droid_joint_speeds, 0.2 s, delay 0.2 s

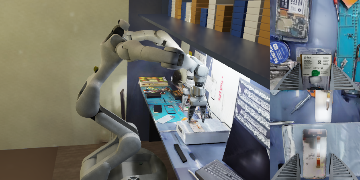R joints 53 -65 -119 -121 21 -53 59, 447 -270 124, 1 0 -100, 100 -2 1, 80. L joints -47 23 132 -78 -51 37 -42, 545 163 25, -1 1 -100, -100 -4 1, 76. Base. Camera -120 -1677 867, 12 93 -34, 99 -13 0

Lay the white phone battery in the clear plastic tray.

[0.00, 0.00, 0.00, 0.00, 0.00, 0.00, 0.00, 0.32, 0.01, 0.00, 0.00, 0.01, 0.00, -0.01, 0.00, 0.48, 0.000, 0.000, 0.00]
